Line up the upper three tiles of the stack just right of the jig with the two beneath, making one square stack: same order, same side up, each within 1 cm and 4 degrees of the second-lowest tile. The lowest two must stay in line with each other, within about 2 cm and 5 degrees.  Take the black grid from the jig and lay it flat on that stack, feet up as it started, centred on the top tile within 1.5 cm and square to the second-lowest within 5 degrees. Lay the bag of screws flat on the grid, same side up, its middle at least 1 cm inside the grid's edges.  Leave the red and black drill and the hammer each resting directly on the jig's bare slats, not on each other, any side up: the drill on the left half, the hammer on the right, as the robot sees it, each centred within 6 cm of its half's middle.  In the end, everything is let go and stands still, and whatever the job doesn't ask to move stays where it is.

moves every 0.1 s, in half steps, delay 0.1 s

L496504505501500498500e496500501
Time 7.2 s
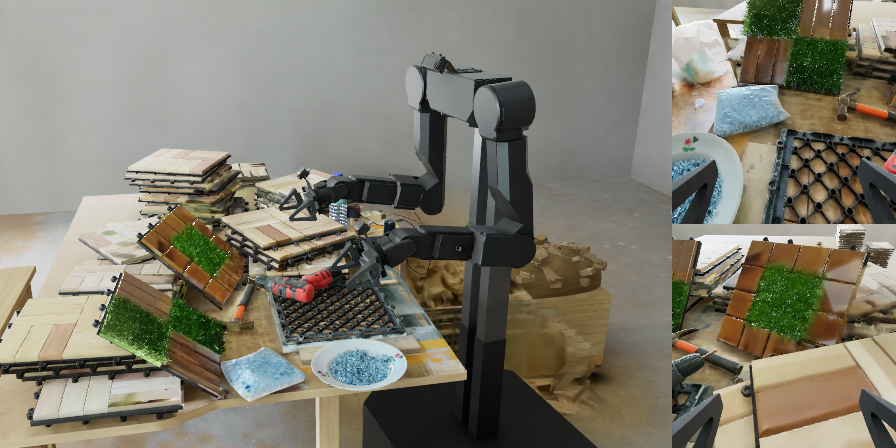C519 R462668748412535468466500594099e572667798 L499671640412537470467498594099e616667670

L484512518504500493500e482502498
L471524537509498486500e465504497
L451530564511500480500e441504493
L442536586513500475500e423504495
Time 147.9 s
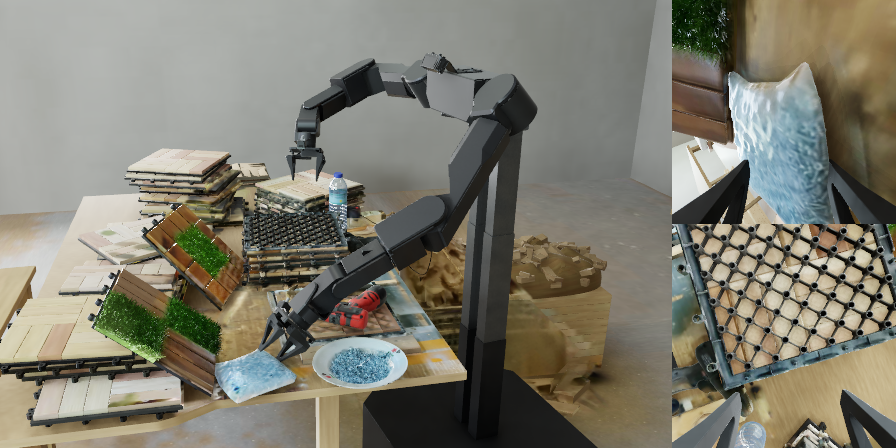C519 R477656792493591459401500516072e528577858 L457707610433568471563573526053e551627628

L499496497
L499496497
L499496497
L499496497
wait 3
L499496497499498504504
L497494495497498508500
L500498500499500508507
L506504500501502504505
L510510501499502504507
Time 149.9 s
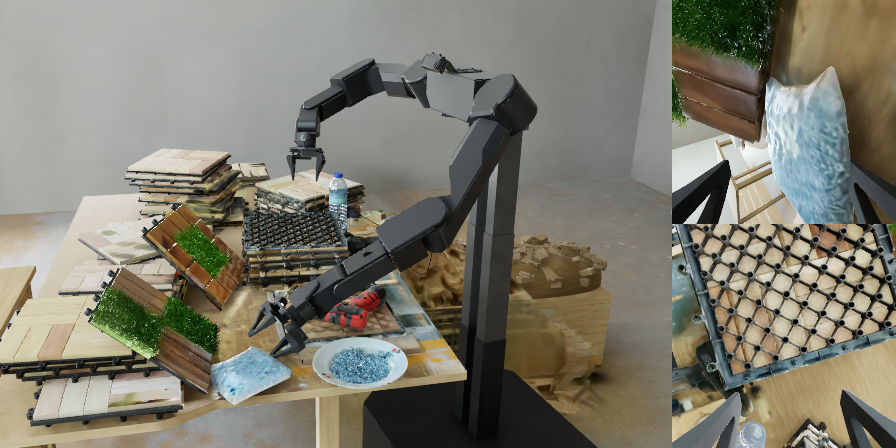C519 R477656792493591459401500516072e528577858 L453701610422555469550584521082e552628628

L527524490497498501500
L525524494497498501505
L524524491499498502500
L525524489499498502505
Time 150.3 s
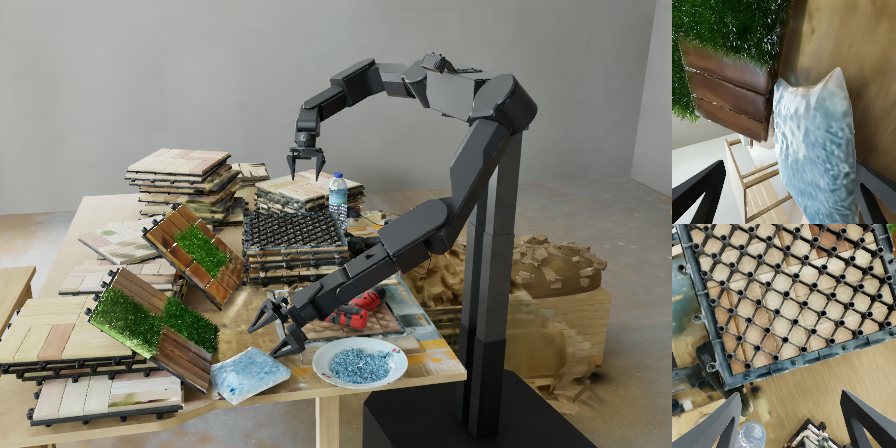C519 R477656792493591459401500516072e528577858 L452700610419549468546587519089e553629628

L525524487497498501500
L528526486497496501505
L528526484497496501500
L526528486497496501505
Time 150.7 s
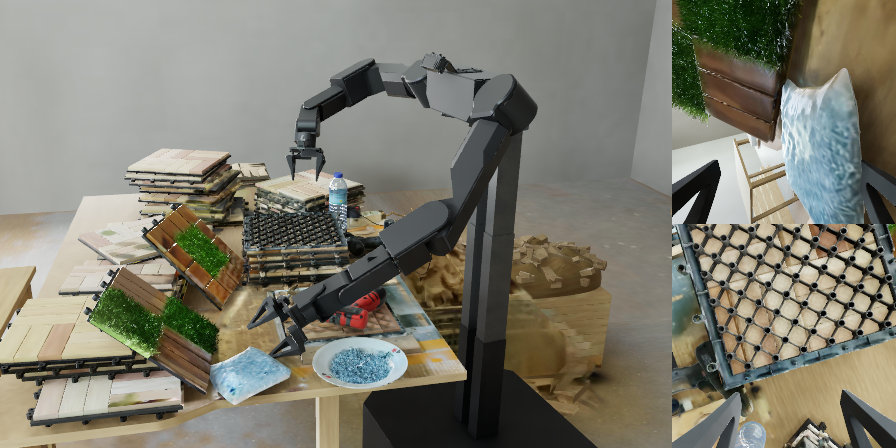C519 R477656792493591459401500516072e528577858 L452698610416544468541590517096e554630628

L527528484497496501500
L526528486
L528532486502496494500
L528532486502496494500
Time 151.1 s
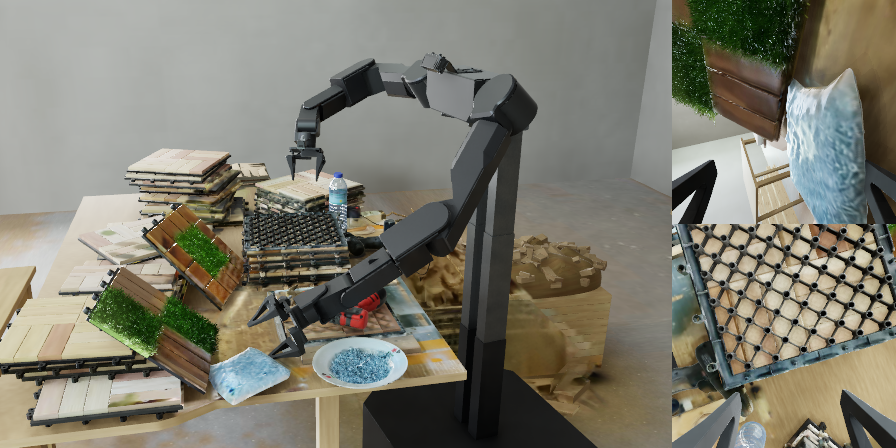C519 R477656792493591459401500516072e528577858 L452698610414540468537592515100e554631629

L528532486500496494500
L528532486500494494500
L525530489500496494500
L522528492500498494500
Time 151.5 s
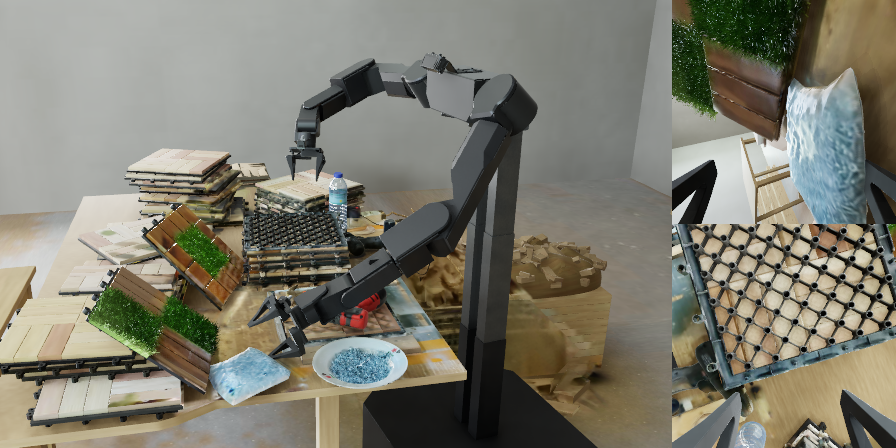C519 R477656792493591459401500516072e528577858 L452698610414540468537592515100e554631629

L518522491500498494500
L514518496
L511514497
L509510499
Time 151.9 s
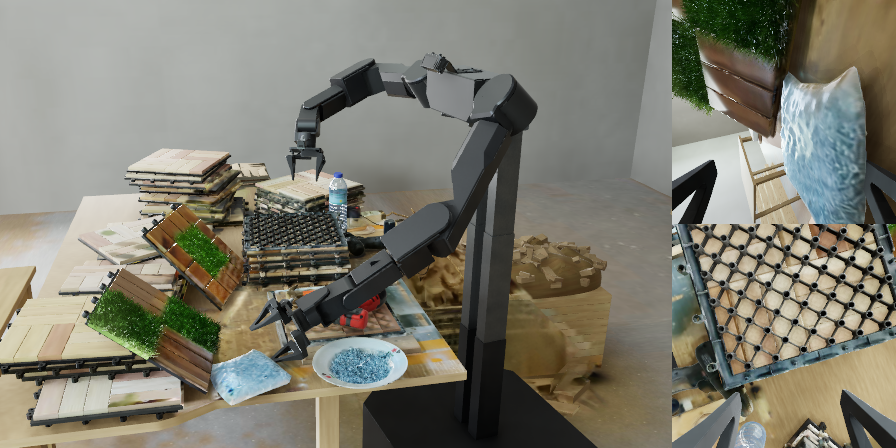C519 R477656792493591459401500516072e528577858 L454700609415541467538591516100e555632629

L504506499
hold
hold
hold
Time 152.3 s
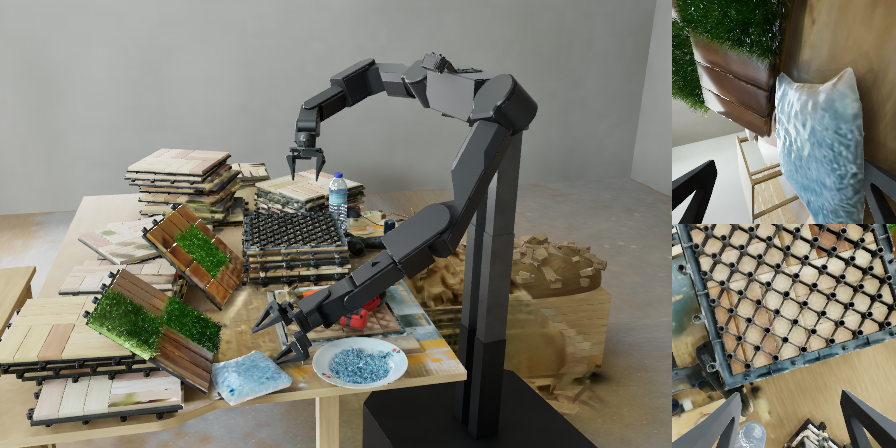C519 R477656792493591459401500516072e528577858 L455701609415542467539591516100e555632629

hold
L502504501
L503504499
L503506499
L503506497
L501508496
L500508500
L501508498
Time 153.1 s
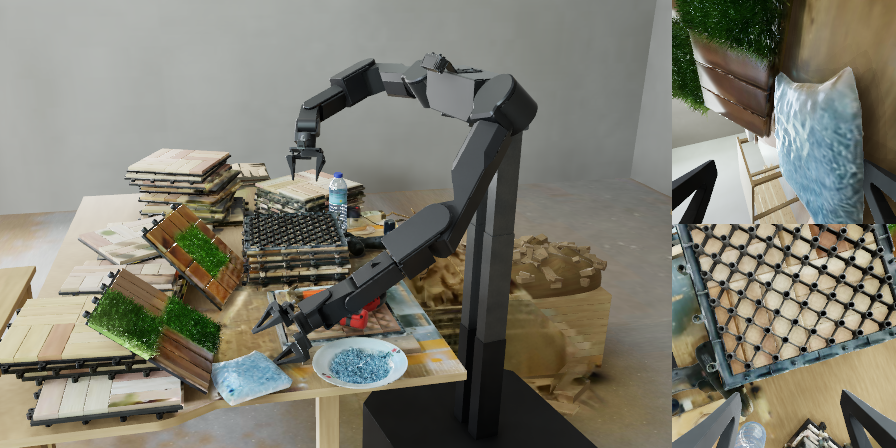C519 R477656792493591459401500516072e528577858 L455701608415542468539591516100e555632629

L498508499
L499508497
L499508497
L501508498
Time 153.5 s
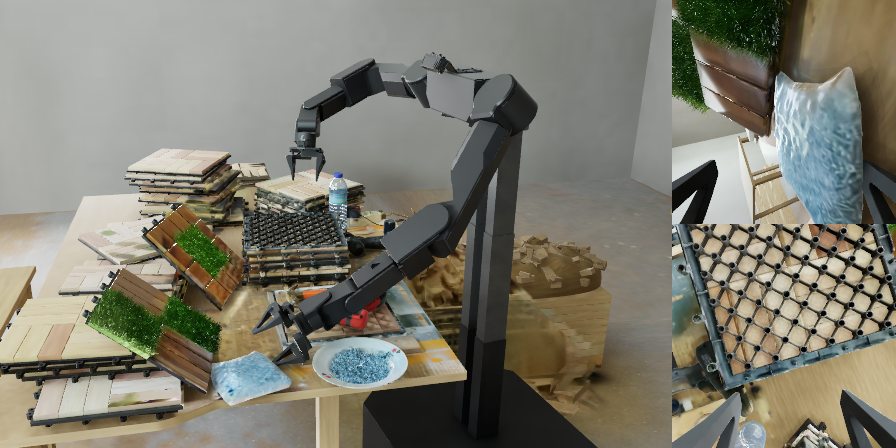C519 R477656792493591459401500516072e528577858 L454701608415541467538591516099e554632630

L501508498
L500508500
L501508498
L501508498
L501508498
L501508498
L503508499
L500508500
L500508500
L502508501
L502508501
L502510501502498494500
L502510501503500491500
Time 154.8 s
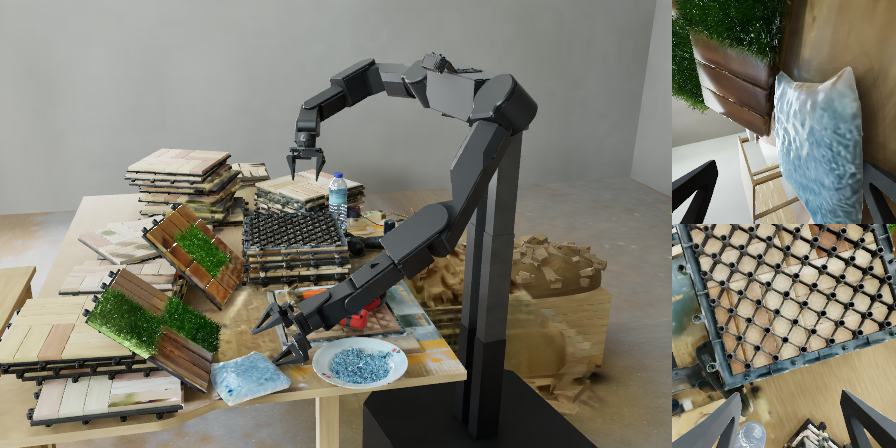C519 R477656792493591459401500516072e528577858 L454701608415541467538591516099e554632630

L501512503504500489500
L505514504506500489500
L505512504506500489500
L505512504506500489500
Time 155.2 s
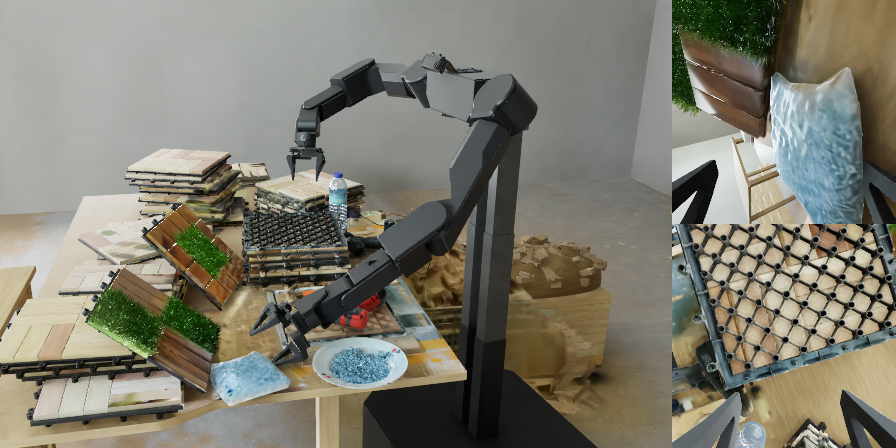C519 R477656792493591459401500516072e528577858 L453702608417546468543589517099e553631630

L502512507506500489500
L504514508506500489500
L504512508506500489500
L501508504505500491500
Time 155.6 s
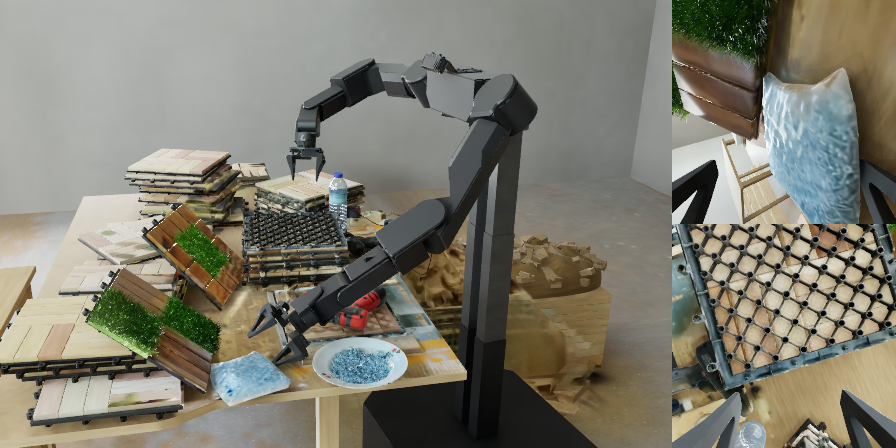C519 R477656792493591459401500516072e528577858 L454703608421553469549585520099e552629630

L492498504504502495500
L496500501503500492500
L497502495503500492500
L495500496503500492500
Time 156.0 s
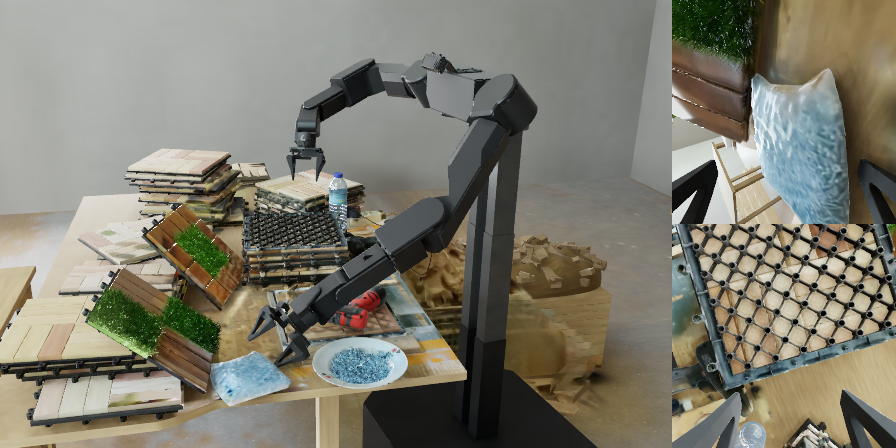C519 R477656792493591459401500516072e528577858 L454704608423557470553582521099e551628629

L496500492503498492500
L493500496502498494500
L495500496
L500500500500500500500
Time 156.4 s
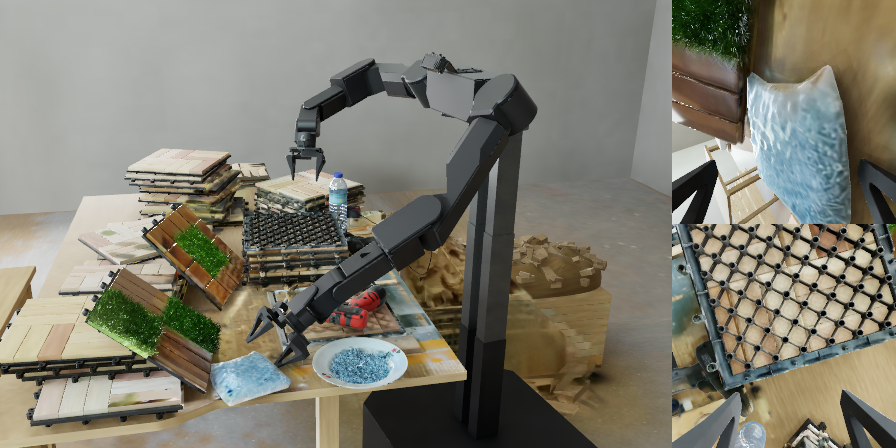C519 R477656792493591459401500516072e528577858 L454704607426561471556580523099e549627630

L500500500
hold
hold
L499500502501500496500
L499498502500500494500
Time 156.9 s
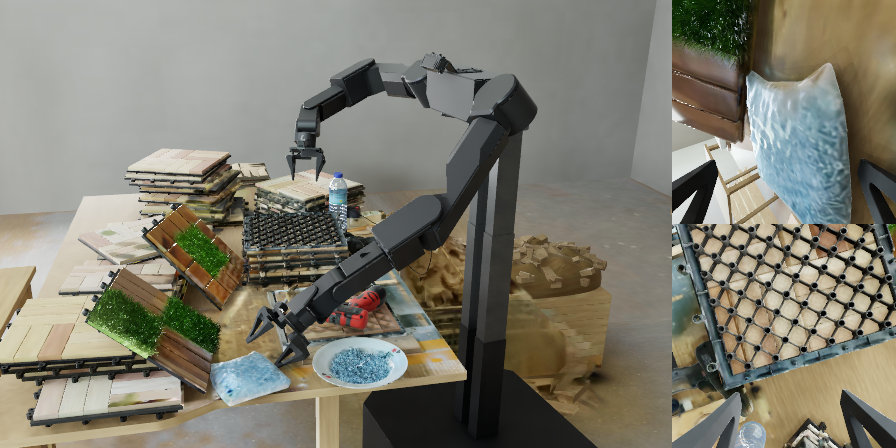C519 R477656792493591459401500516072e528577858 L454705607426561471556579523099e549627629

L497494501503500492500
L497494503503500492500
L494494504502500494500
L494492504504500495500
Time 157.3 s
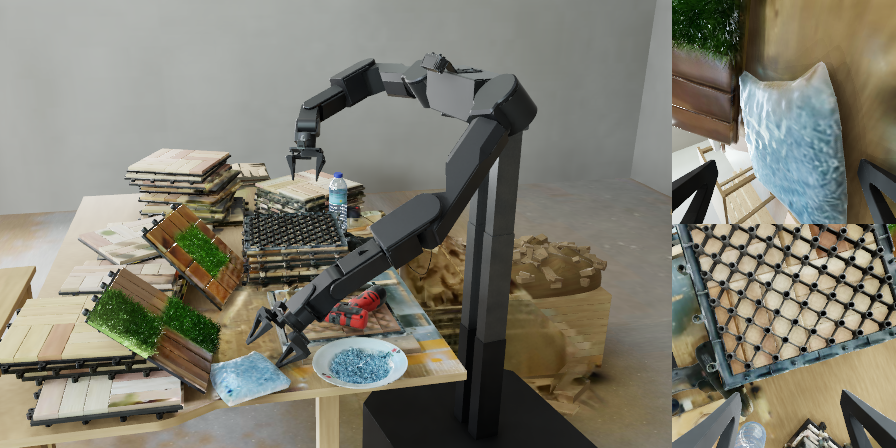C519 R477656792493591459401500516072e528577858 L454705607429565472560576524099e549626629

L495494503504500495500
L493492502504500495500
L492492499
L491490495501498496500
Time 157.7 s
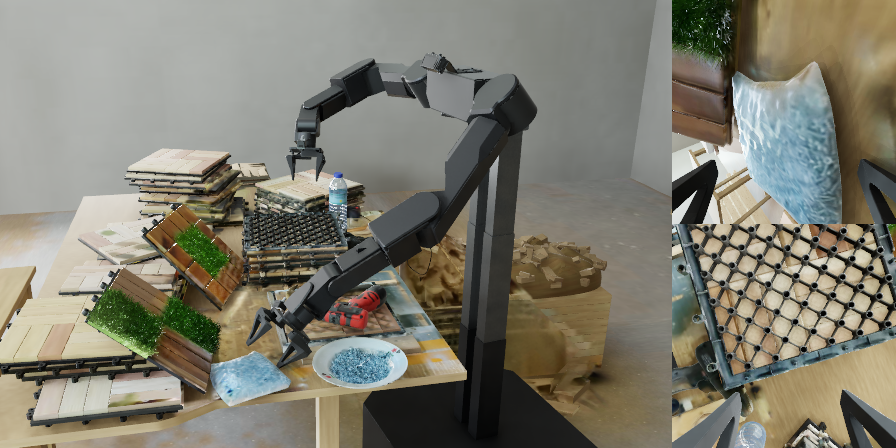C519 R477656792493591459401500516072e528577858 L455705607432568473564573525099e548625629

L492492499
L485490506503500497500
L487492508
L485488508501500496500
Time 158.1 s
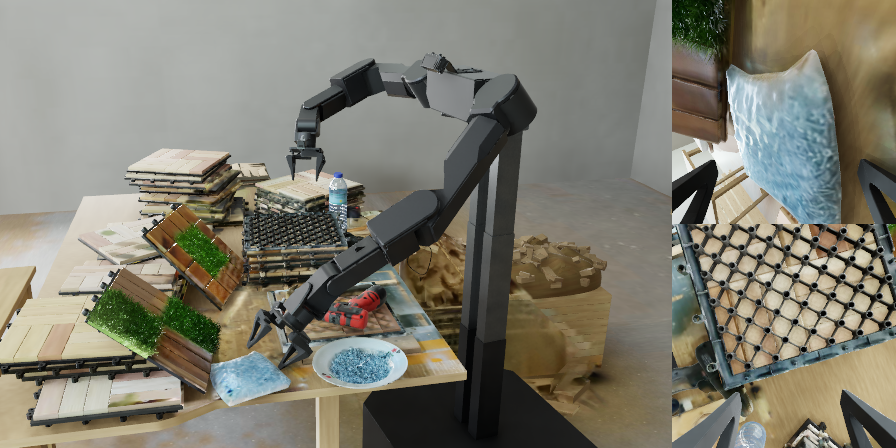C519 R477656792493591459401500516072e528577858 L455706606435571473566571526099e547624629

L487492506
L485490508503500497500
L487492506
L484488505503500497500
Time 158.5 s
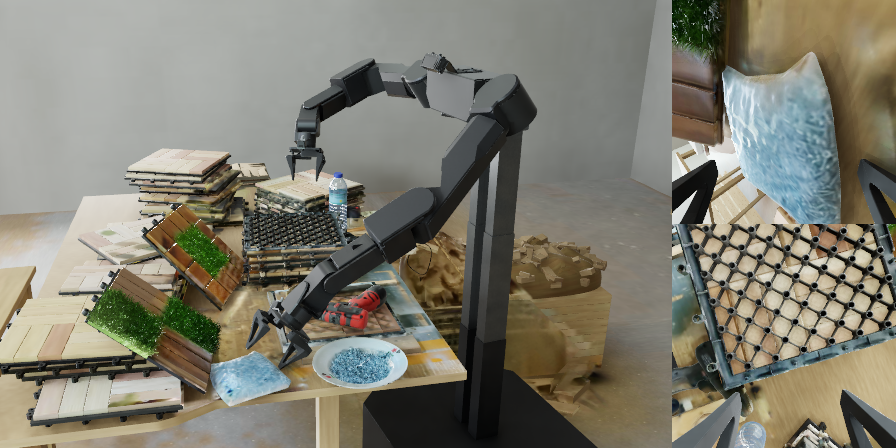C519 R477656792493591459401500516072e528577858 L455706606437573474568568527099e545622630

L487490506
L486488504
L489490507
L490490505
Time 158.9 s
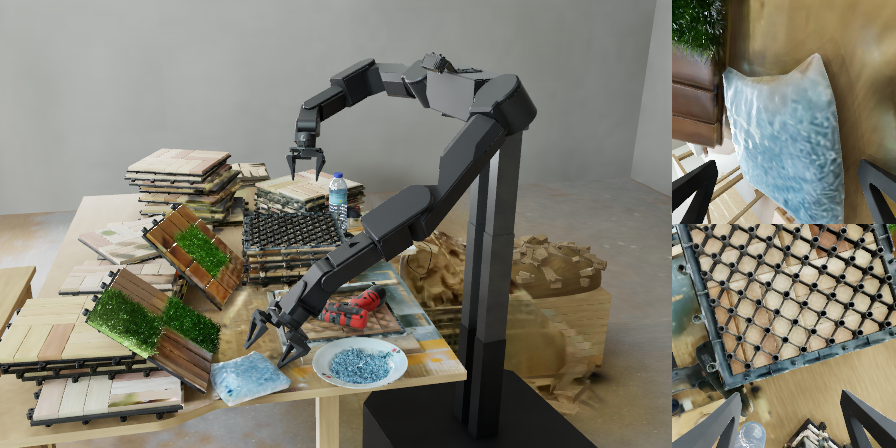C519 R477656792493591459401500516072e528577858 L455706606439575475569566528099e543621631

L489490509
L489492507
L496498507
hold
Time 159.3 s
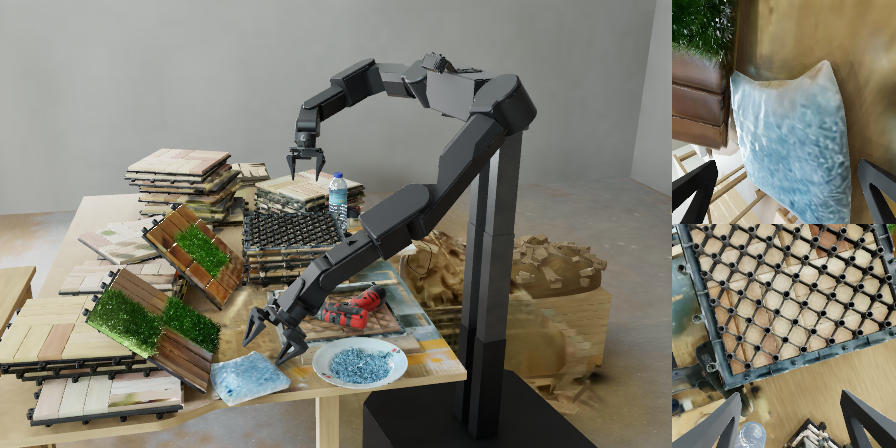C519 R477656792493591459401500516072e528577858 L453704607438574475569567528099e543621632

hold
hold
L501502496499500504500
L503506497496500507500
L507512498496500507500
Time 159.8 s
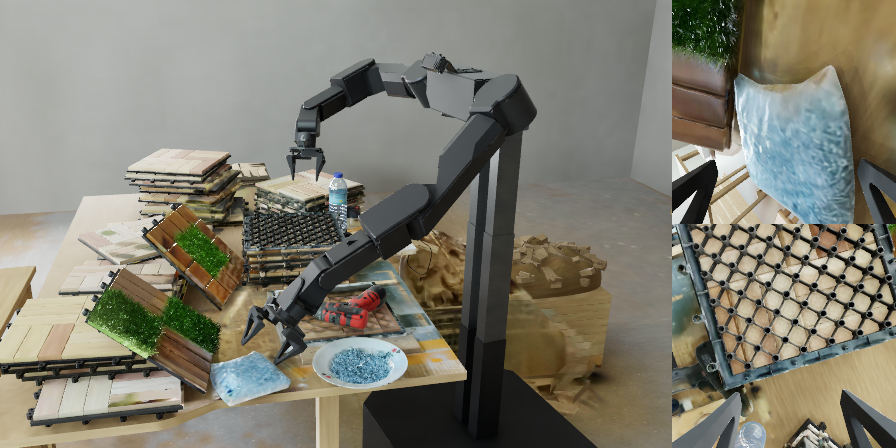C519 R477656792493591459401500516072e528577858 L452704607437573475568568528099e542621632

L506516506497502508500
L506512506497502508500
L506510506497502508500
L505510504497502508500
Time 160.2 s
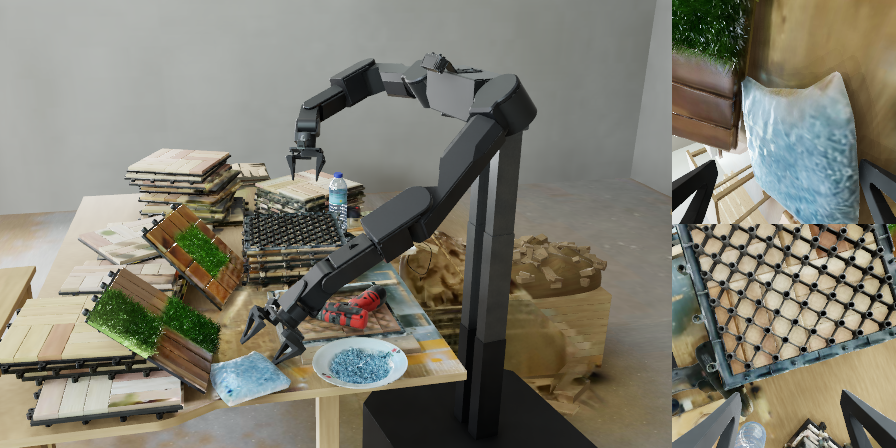C519 R477656792493591459401500516072e528577858 L451704608432569474563573526099e544623632

L508508494496500507500
L511510491494500504500
L511508493494500504500
L508506494496500505500
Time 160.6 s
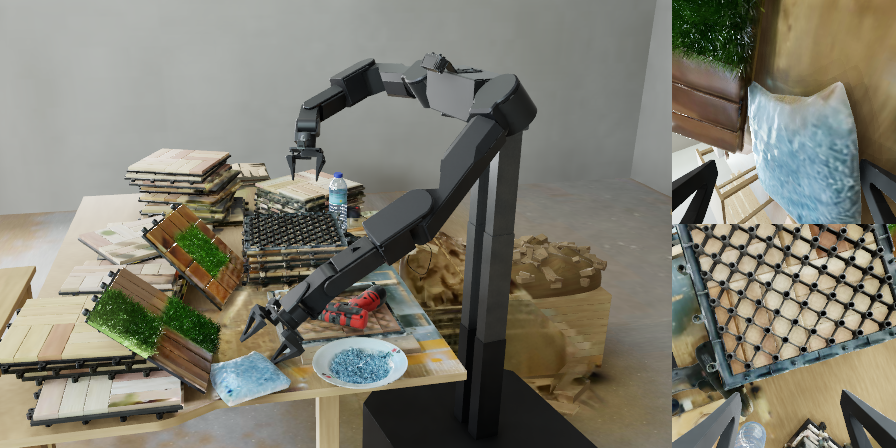C519 R477656792493591459401500516072e528577858 L451704609429564473560576525099e545624632

L508506494496502505500
L509506492496500507500
L509506492496500507500
L509506492496500505500
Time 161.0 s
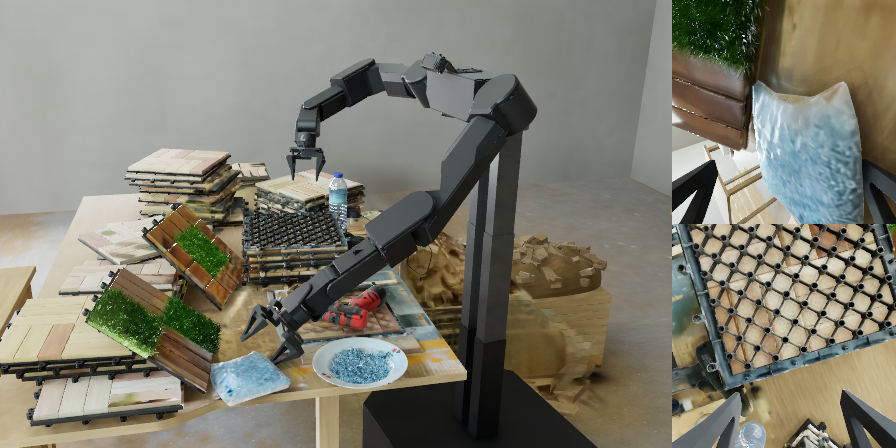C519 R477656792493591459401500516072e528577858 L450704608426561471556580523099e545626633

L509504492496500505500
L509504492
L508504494
L508504494
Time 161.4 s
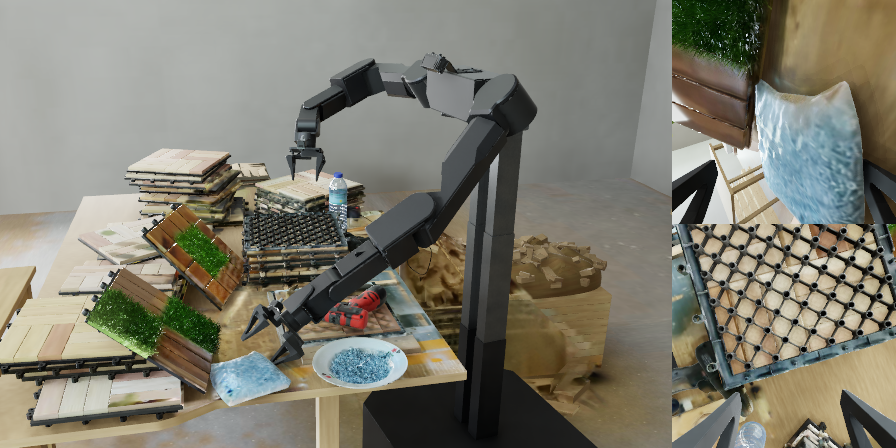C519 R477656792493591459401500516072e528577858 L450704608424558470554581522099e546627633

L508504494
L506504494
L506504494
L503502497
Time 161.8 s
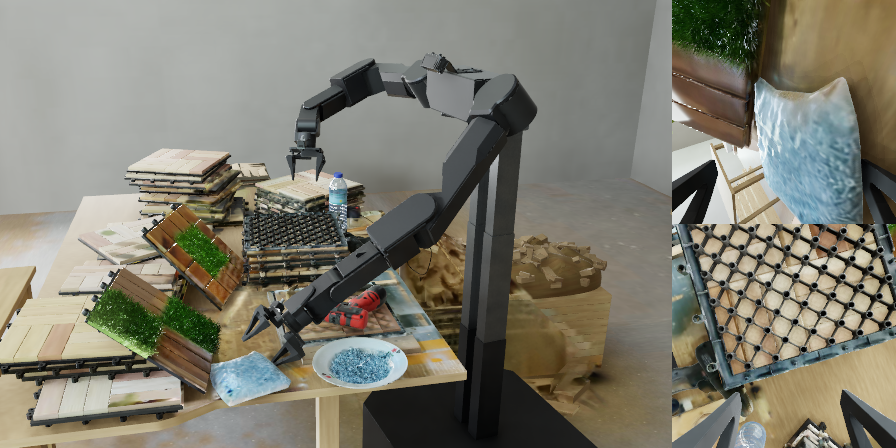C519 R477656792493591459401500516072e528577858 L451704608424558470553582522099e547627633

L505504497
L503502497
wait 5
L501500498497500503500
L501500496496500507500
L501500498497500508500
L499498497497500508500
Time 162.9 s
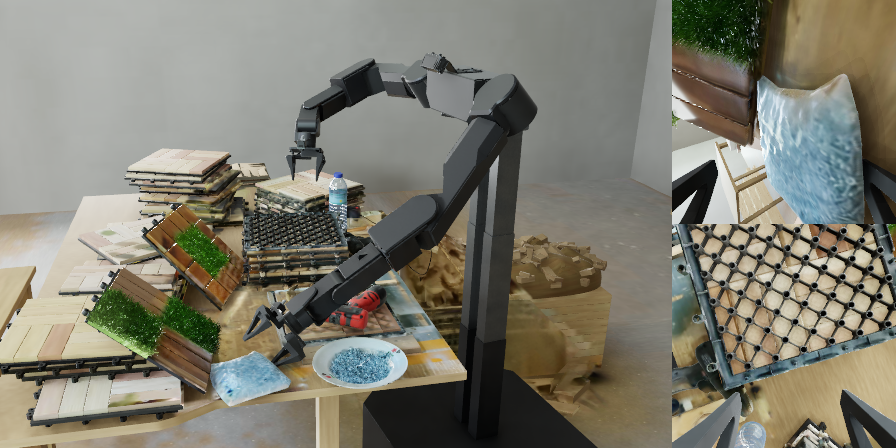C519 R477656792493591459401500516072e528577858 L451704608422555470551584520099e547628633

L499500496498498506500
L499500496496498505500
hold
L499500497499498504500
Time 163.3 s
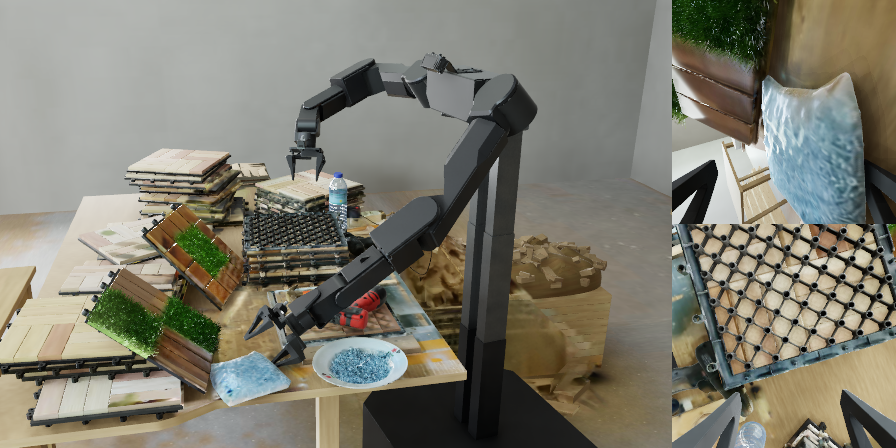C519 R477656792493591459401500516072e528577858 L452704607420551470548586519099e548629633

L500500500500500500500
L500500500500500500500
L495496509
hold
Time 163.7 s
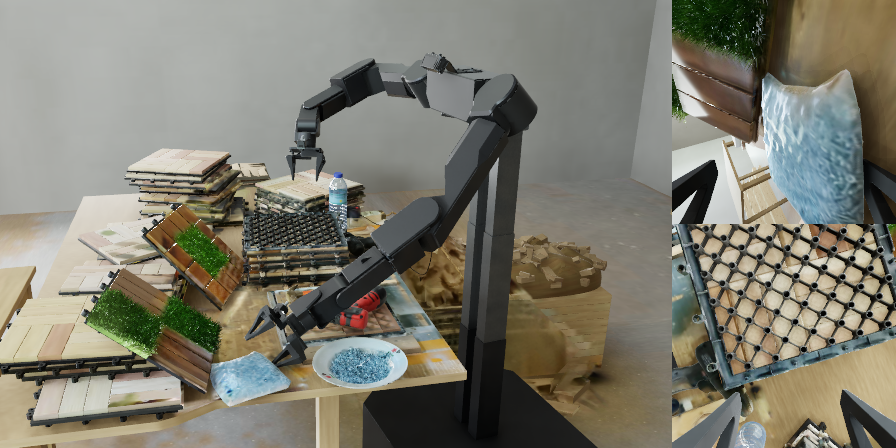C519 R477656792493591459401500516072e528577858 L452704607419551469547586519099e549629632

hold
hold
L499500504500500500495
L499502504499500497495
L497500503501498496491
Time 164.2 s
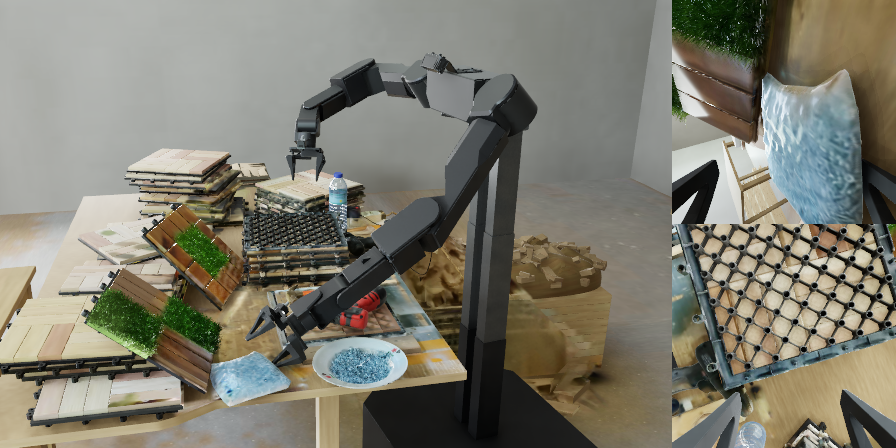C519 R477656792493591459401500516072e528577858 L452704607419551469547586519096e549629632

L494496504501498496494
L494496504501498498491
L494494504502500501494
L495496503502498501492
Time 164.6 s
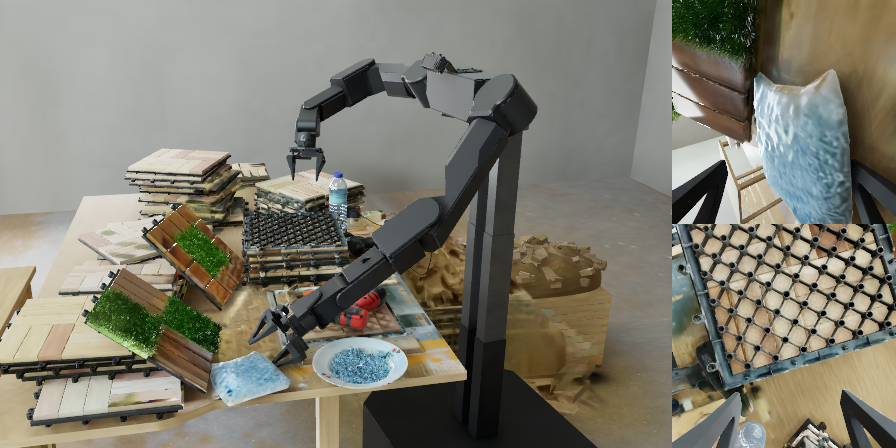C519 R477656792493591459401500516072e528577858 L453705607421553469549585520083e549630632

L495496503503498499495
L496496505503498499491
L494494504502498501494
L494494504502498501492
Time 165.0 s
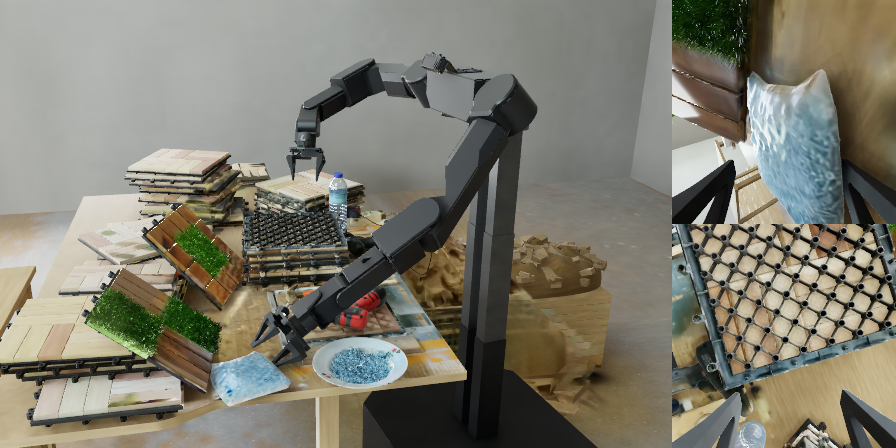C519 R477656792493591459401500516072e528577858 L454706608422555469551584520072e549630632

L495494503502498501495
L495494503502498501491
L493494502504498501494
L492492504504498501491
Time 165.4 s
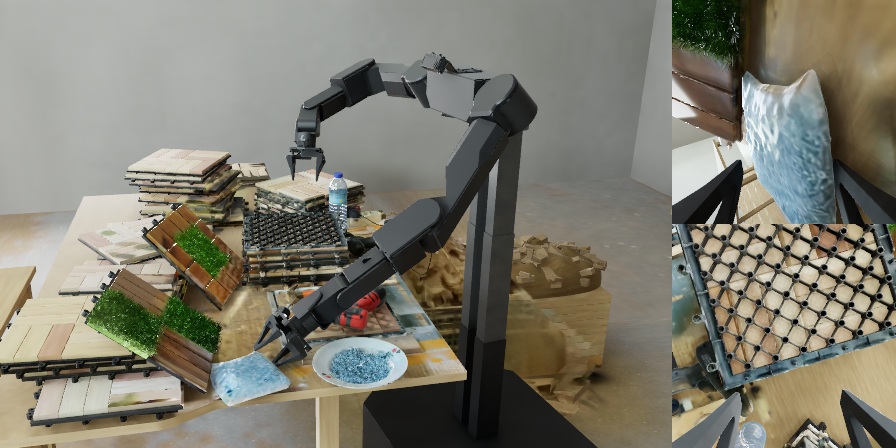C519 R477656792493591459401500516072e528577858 L455707608423556468552583521061e550630632

L494492500502496501495
L493490502502498501492
L492490504504498501494
L493490502503498503491
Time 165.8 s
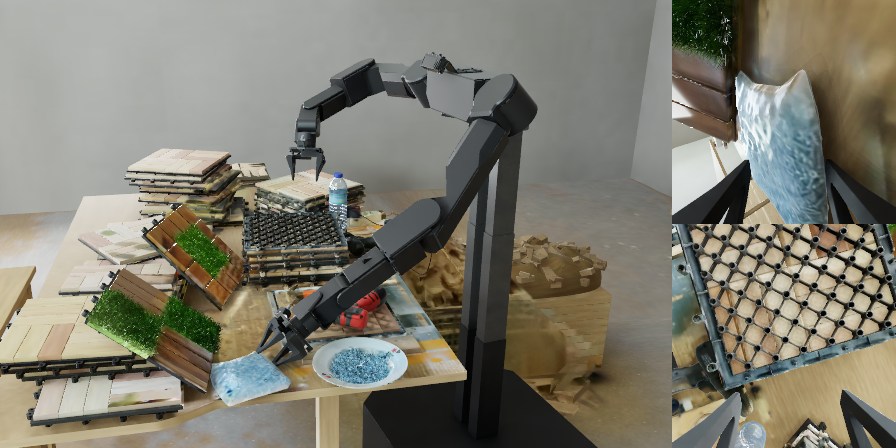C519 R477656792493591459401500516072e528577858 L455708608425558468554582521050e550630632

L491490501503498503494
L491490501502498501491
L491490501502496501494
L493490502504496501492
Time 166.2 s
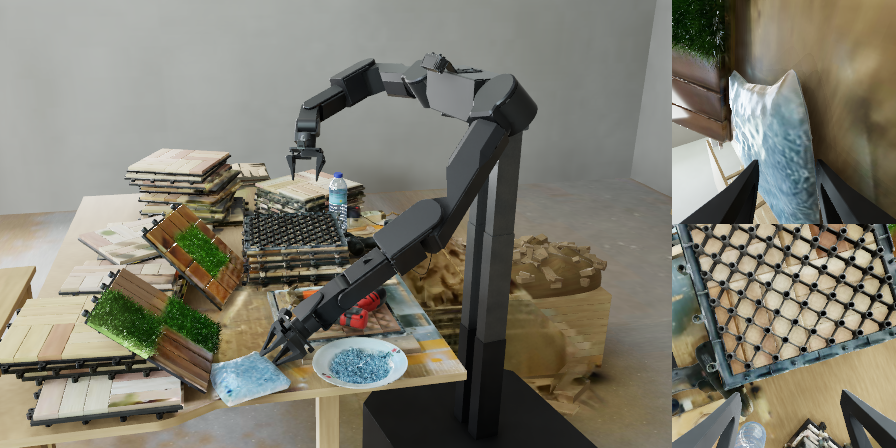C519 R477656792493591459401500516072e528577858 L456709609426559468555581522038e550630632

L492490504503498503495
L491486503503498503492
L491486501503498503494
L489486503503498503491
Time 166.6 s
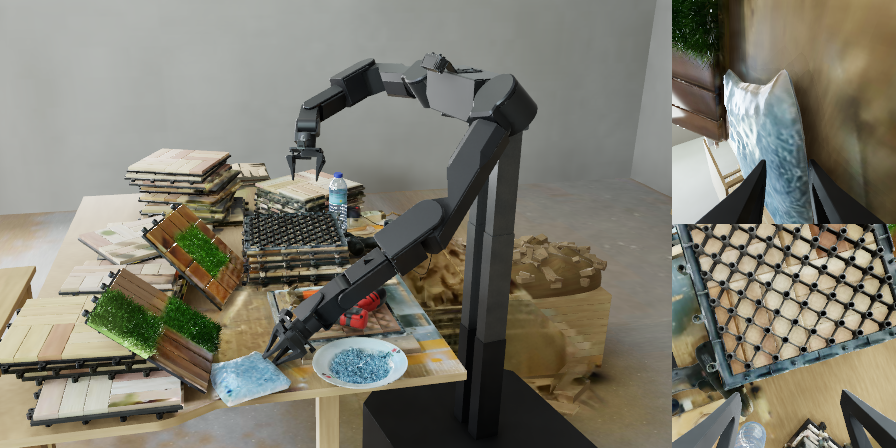C519 R477656792493591459401500516072e528577858 L457710609427560468555580523028e551631632

L489488501504496501494
L489488503
L489488503
L489488503
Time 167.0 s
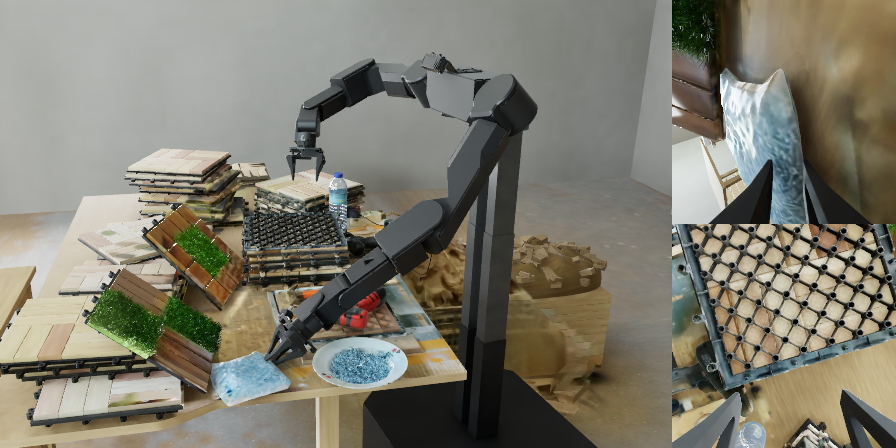C519 R477656792493591459401500516072e528577858 L458711609427561468556579524020e551631631

L489486503
L487486502
L489488503
L491490501
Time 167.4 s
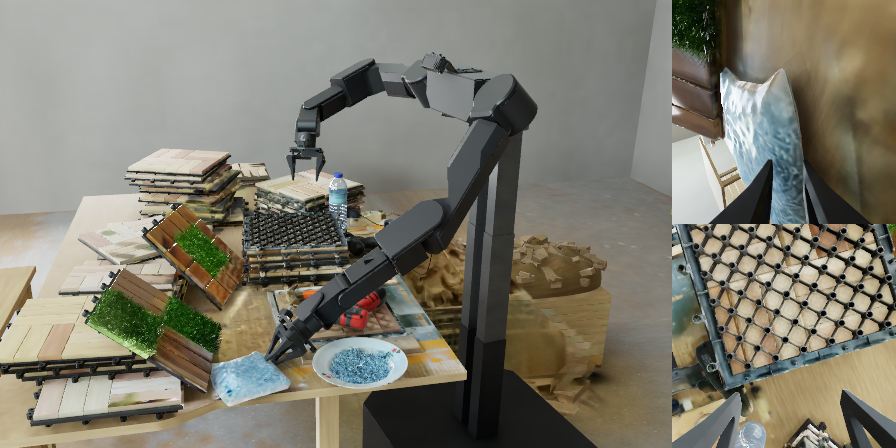C519 R477656792493591459401500516072e528577858 L458710609428561468556579525020e551631631

L491490501
L491490503
L491490503
L491490503
L491490501
L491492501
L491492501
L492492499
L495492496
L495492496
L494494498
L494494500
L495494496
L497494495
L499496496
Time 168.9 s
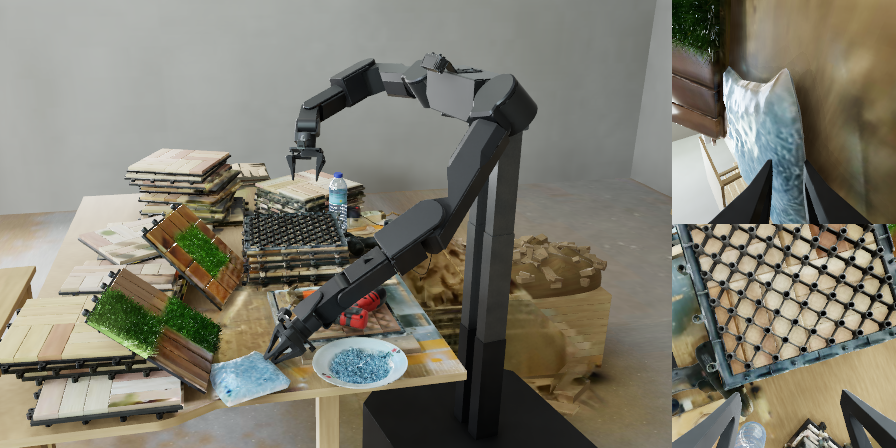C519 R477656792493591459401500516072e528577858 L457710609428561467555579525021e551630631

hold
hold
hold
L498496499498500506500
L498494499496502507500
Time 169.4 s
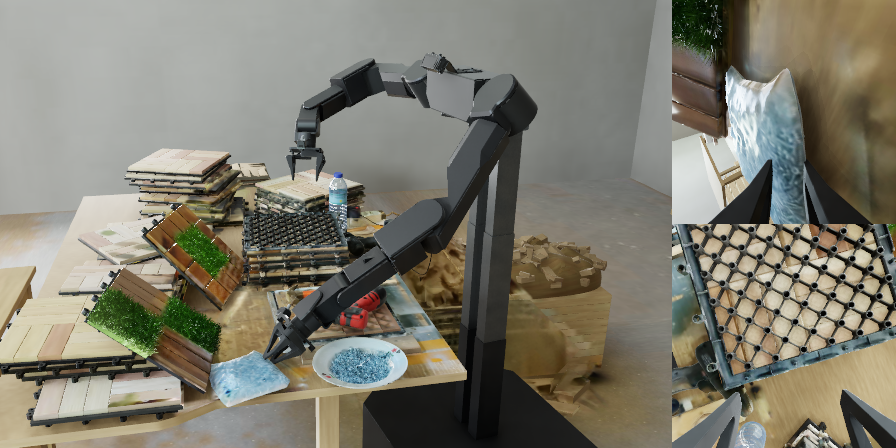C519 R477656792493591459401500516072e528577858 L457709608427560467554580525021e551630631

L501498503496502507500
L504502508496502507500
L508506509496504505500
L513514513497504503500
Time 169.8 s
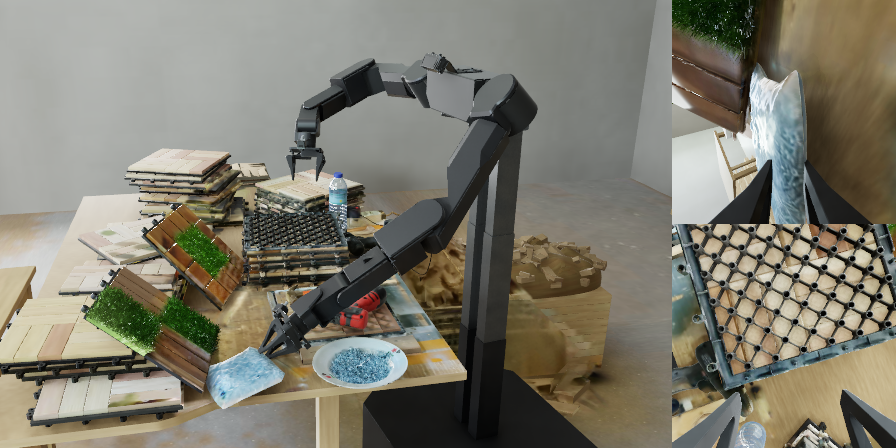C519 R477656792493591459401500516072e528577858 L454705607423553465547585523021e551630631

L516516510497504503500
L519520506495502503500
L521526505
L523530506
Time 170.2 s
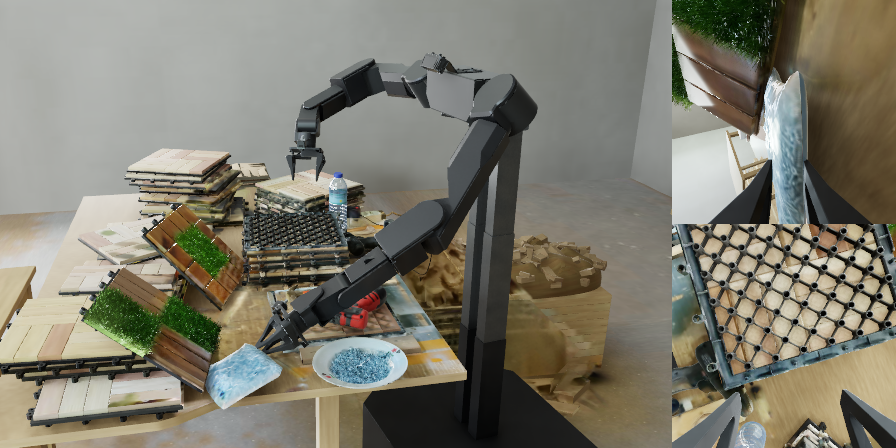C519 R477656792493591459401500516072e528577858 L453702608419547464542588521021e551631631

L523530506500502494500
L523530508500502494500
L523532506500502494500
L521528505
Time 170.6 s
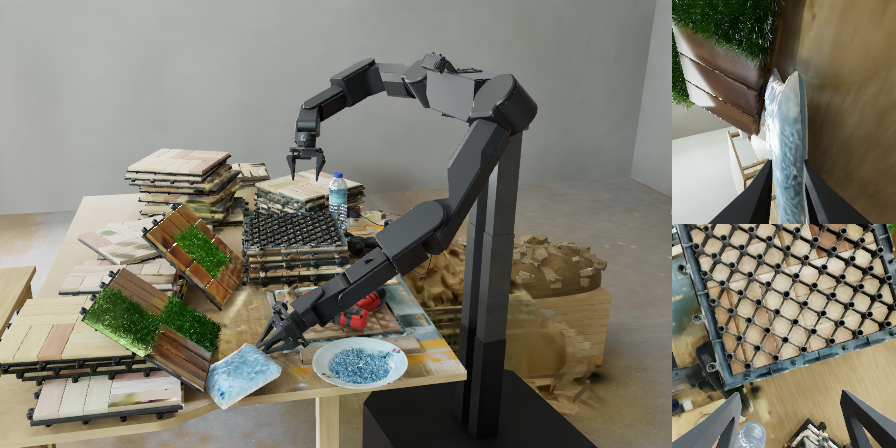C519 R477656792493591459401500516072e528577858 L453702608419547464542588520021e552631631

L516522501
L513514500
L507508498
L505506497
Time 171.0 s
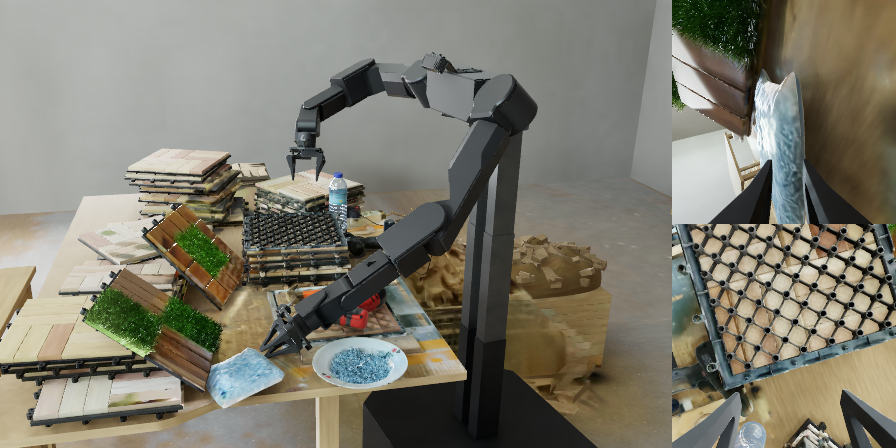C519 R477656792493591459401500516072e528577858 L455705609420548465544588520021e552632632

L505504497
L506504496
L503502497
L503504497
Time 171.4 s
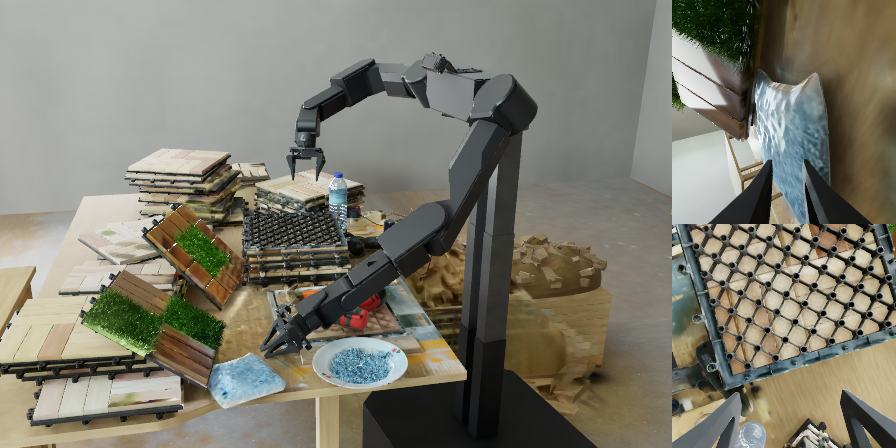C519 R477656792493591459401500516072e528577858 L455705609420548465543588520021e553632631

hold
L502504501
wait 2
R499502491496502501500 L506496502502498501500
R498502482493502502500 L509488505504496501500
R498504474493500502500 L512482508506496502500
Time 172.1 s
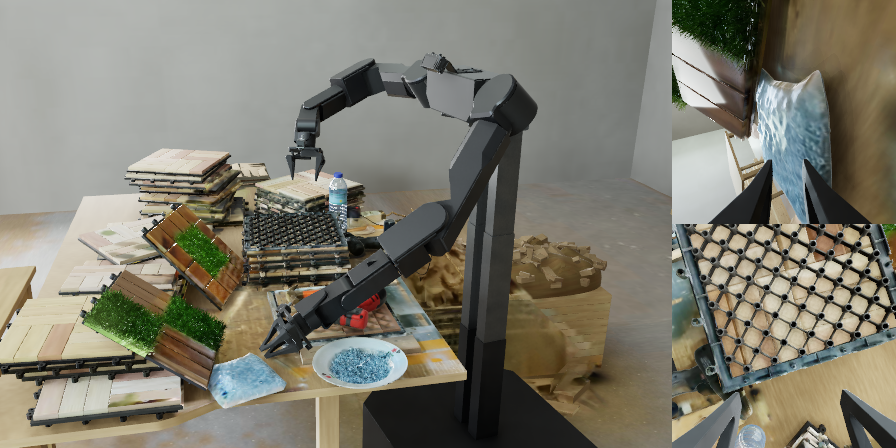C519 R476656791492590457402500518072e528577858 L455704608420548464543588520021e553632631

R501506466492498499500 L513484513510496501500
R503508454489496501500 L511482518512494502500
R501508452487498502500 L511478518509494503500
R503508448485498501500 L513474519511494504500
